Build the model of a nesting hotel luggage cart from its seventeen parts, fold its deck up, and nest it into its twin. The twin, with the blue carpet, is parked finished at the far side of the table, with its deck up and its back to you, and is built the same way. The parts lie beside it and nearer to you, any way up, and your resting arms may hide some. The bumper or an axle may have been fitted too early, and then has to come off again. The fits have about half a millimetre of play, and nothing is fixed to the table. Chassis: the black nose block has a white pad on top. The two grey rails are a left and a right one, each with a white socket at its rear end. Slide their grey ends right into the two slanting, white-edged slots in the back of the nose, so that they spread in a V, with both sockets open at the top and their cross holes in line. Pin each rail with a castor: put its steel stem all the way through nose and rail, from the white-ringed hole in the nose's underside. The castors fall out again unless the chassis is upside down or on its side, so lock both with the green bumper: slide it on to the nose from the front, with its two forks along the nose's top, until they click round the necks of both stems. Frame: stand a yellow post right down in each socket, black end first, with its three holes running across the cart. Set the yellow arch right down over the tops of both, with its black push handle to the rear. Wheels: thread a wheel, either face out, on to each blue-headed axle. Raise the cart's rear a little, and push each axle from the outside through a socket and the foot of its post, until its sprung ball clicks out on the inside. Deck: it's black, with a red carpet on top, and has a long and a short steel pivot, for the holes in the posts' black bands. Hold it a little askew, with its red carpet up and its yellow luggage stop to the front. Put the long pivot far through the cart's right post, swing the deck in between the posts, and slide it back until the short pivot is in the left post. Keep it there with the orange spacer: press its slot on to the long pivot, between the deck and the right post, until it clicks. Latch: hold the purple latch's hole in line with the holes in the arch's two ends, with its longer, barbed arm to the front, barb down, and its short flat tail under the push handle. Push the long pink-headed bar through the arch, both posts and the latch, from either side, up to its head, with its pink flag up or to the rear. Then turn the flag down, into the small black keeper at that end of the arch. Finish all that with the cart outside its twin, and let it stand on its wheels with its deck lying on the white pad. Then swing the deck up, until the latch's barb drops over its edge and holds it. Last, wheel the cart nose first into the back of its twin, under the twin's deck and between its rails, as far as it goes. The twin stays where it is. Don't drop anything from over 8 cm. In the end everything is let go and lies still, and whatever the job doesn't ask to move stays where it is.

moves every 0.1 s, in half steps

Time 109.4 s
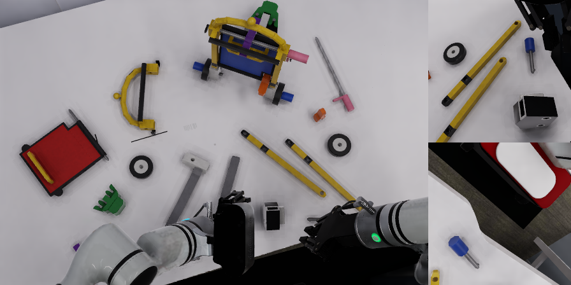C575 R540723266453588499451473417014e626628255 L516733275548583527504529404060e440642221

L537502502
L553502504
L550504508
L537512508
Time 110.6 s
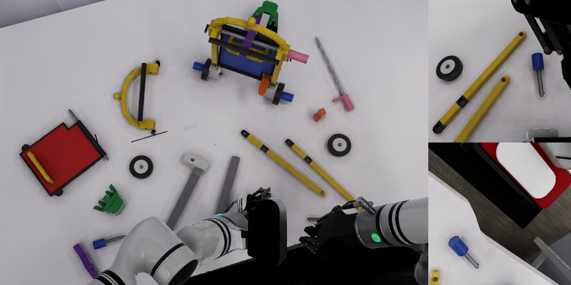C575 R540723266453588499451473417014e626628255 L528739277548583527504528404047e451644226

L502498501500500500460
L502498501500500500460
hold
hold
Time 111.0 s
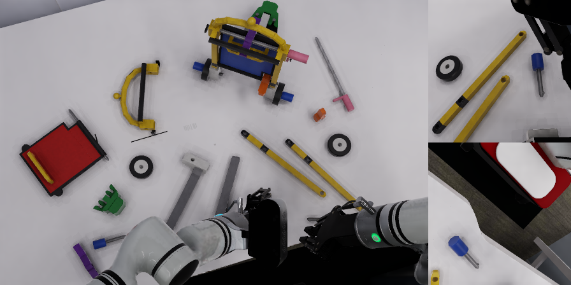C575 R540723266453588499451473417014e626628255 L528739277548584527504528404047e451644226

hold
hold
R496490501503488505513 L502480501
R491478502506476508513 L502460501
R491462510515460513509 L492446498497502495490
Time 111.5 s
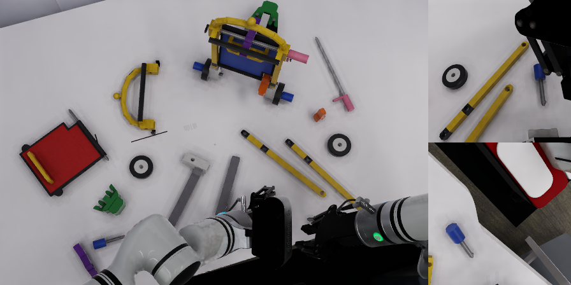C575 R538720266449586495465474410026e626624259 L529733277550583526504528404047e448642226

R485448510520444518500 L479442492493504494490
R481434516526436526500 L464418488485508486490
R481434522528440526500e506454524 L455398481479512478490
R491454518518462517500e511486499 L464436494483504485490
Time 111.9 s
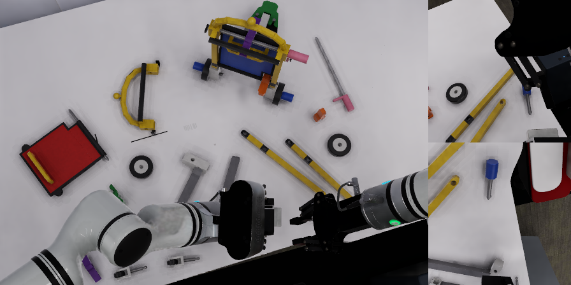C575 R533708267439578485510489401027e627614267 L523717274560579515500518402047e436633229

R488452507519460522500 L464428488480506482490
R482440503529442531500 L457396474475514472490
R475428508533442538500 L441372481472510467490
R474428503534442541500 L445374472470512467490
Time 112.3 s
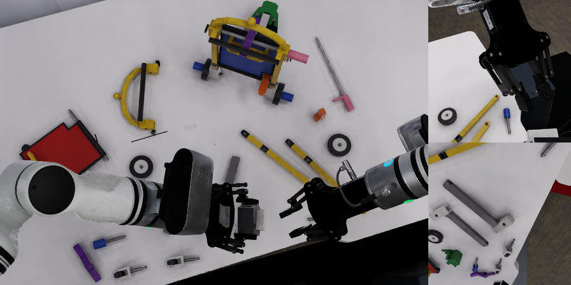C575 R528694269430567475549520415027e628616264 L515696270574567496492503400046e428626229

R477428502538444544500 L451386476473510470490
R474428505541446547500 L458396480476510473490
R474428503542450549500 L469426483484508481490
R472428505544452552500 L478448490489506487490
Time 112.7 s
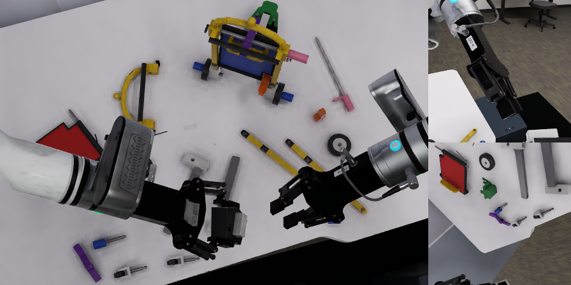C575 R523679270422551464562563453027e625621263 L507678266583552482485490402046e426622231

R474436503539462546500 L489476495496502493490
R477444502534470541500 L496490501
R474466497525480530500
R471482494516486519500
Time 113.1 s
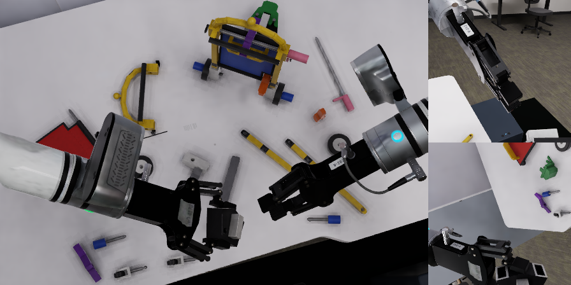C575 R518669270418539459549585481027e620626264 L507676266584551481485490402046e426621231

R470498488508494508500
R470510488e483522495
R482510491e487518494
R495504496
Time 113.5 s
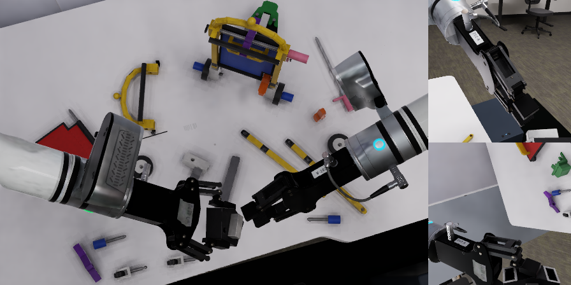C575 R513670268417538458547587484027e618629264 L506676266584550482485490402046e426621231

hold
hold
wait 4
R489506495
R478510490
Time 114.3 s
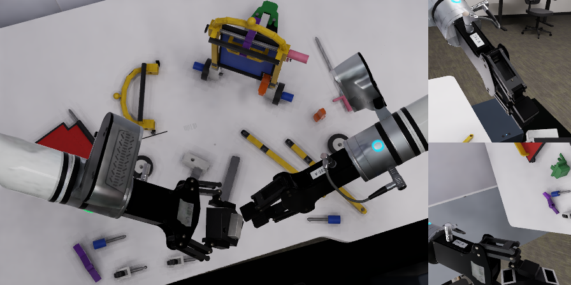C575 R512671267417538459548586484027e617630263 L506676266584550482485490402046e426621231

R475510487498500501494
R477508487499500502494
R485506494
R492500498
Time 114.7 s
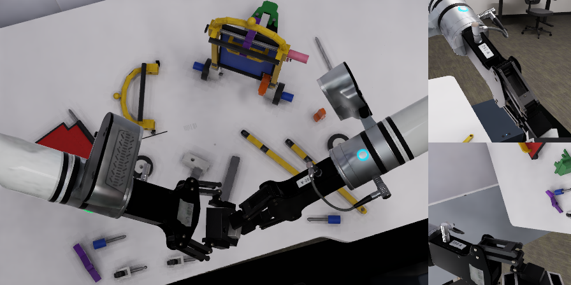C575 R509672265417537458547587484021e615631263 L506676266584550482485490402046e426621231

R498500499498500499479
R498500499500500500479
R498500499500500500487
R498500499500500500487
R500500500500500500487
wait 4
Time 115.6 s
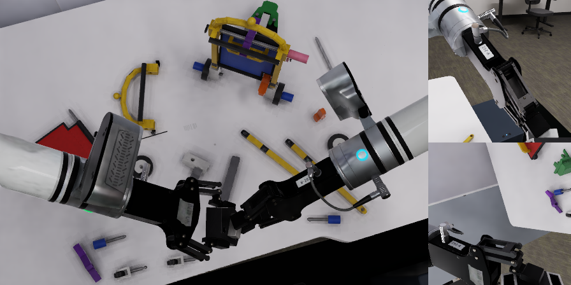C575 R509672265417537458547587484014e615631263 L506675266585550482485490402046e426621231

L500502500499500502514
L500502500499500502510
L500500500500500500509
hold
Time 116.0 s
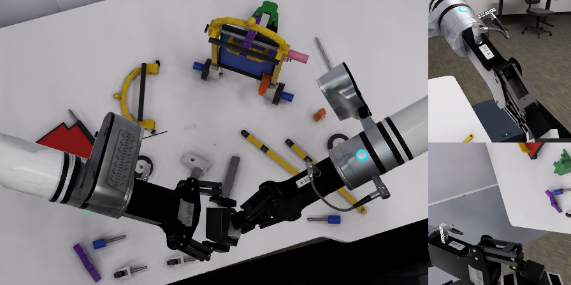C575 R509672265417537458547587484014e615631263 L506675266584550482485490402056e426621231

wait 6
L485492502
L471482507
L459474514
L455470512
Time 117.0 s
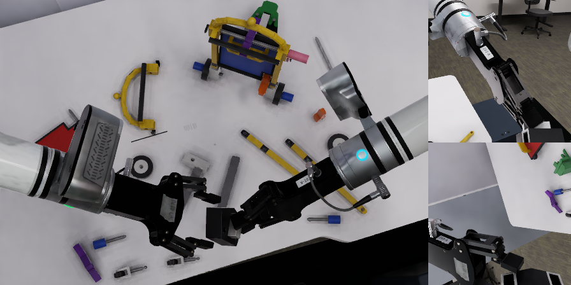C575 R509672265417537458547587484014e615631263 L500672267584550482485489402056e424618231

R513504506502498501490 L458488509496494507475
R528510510504498499490 L467508507491490516475
R553524519508496494490 L485548502483478531483
R570530524512494493490 L501578496479468540500
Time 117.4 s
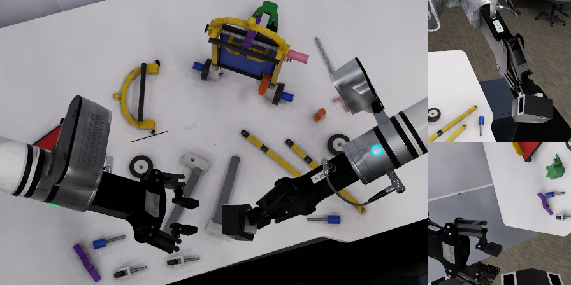C575 R516675268419541458549587490014e617630263 L495677268578562486500478402031e421615230

R588538533515494492490 L508598494479460544500
R600542536515492492490 L507604496481454547500
R592540534513494491490 L509606496487450546500e496506491
R579532528510494493490 L511604497490448543500e510512507
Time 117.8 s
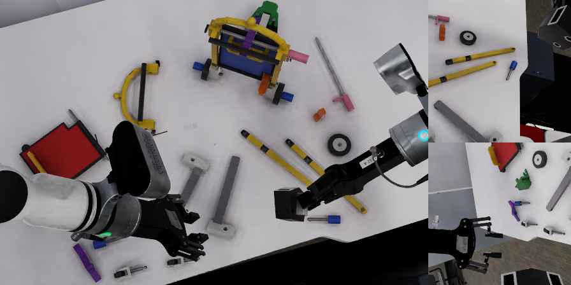C575 R534682274424549458553585503014e620626264 L496699266556583499544470416031e419615227

R555522519507494496490 L516602496496448538500
R539516515505496497490 L516598496498450537500
R519506505 L516556500504474522500
R508504502 L517558498507470521500
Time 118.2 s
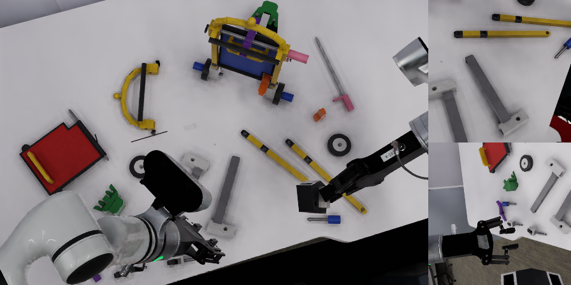C575 R541685277425552458554584507014e621624265 L498716266534593512575481437031e427622230

L513584499505448528500
L520590487507452527500
L520576495509458521500e593594465
L512554493506470514500
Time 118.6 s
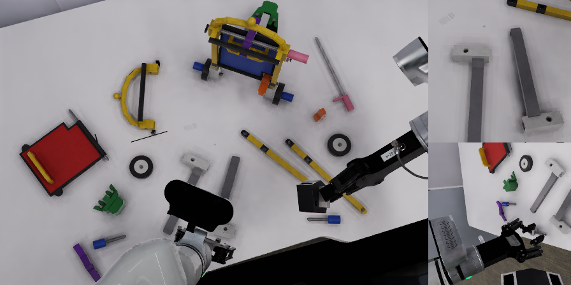C575 R541685277425552458554584507014e621624265 L499732265511596524594498466031e441638227

L512536493506478510500
L507516498503490505500
L507506498
L502500501
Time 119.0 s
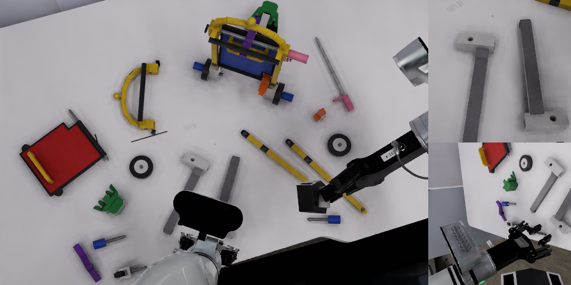C575 R541685277425552458554584507014e621625265 L500736265506596526596502472031e447643225

hold
L504498501
L504498501
L504498501
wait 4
L505502514
L508504529
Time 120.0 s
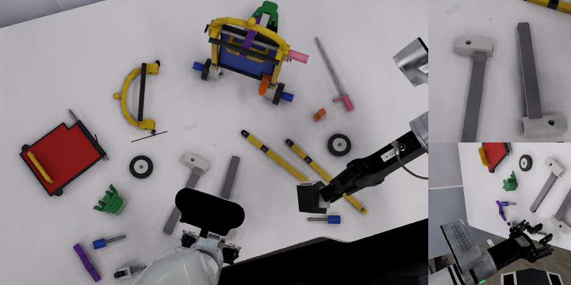C575 R541685277425552458554584507014e621625265 L501736266506596526596501472031e448642226

L512508545
L514510554
L513512543
L508516529
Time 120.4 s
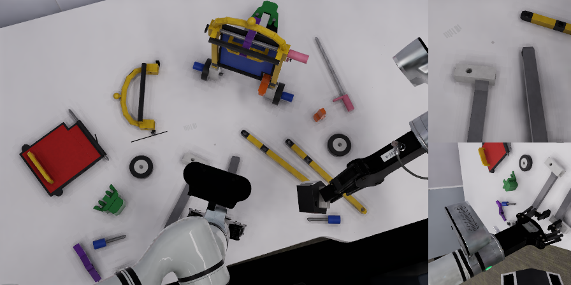C575 R541685277425552458554584507014e621625265 L504738276506596526596501472031e453641231

L504522516
L503524511e512492516
L502524507500498500492e510490517
L500522506500500500492
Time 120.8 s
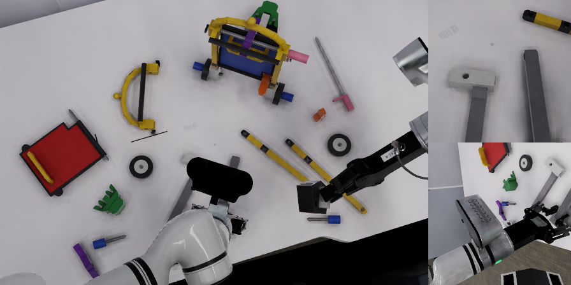C575 R541685277425552458554584507014e621625265 L504742278507596526596501472026e456640233

L499514504500500500494
L498506499
L498502499500500500476
L496502499500500500477
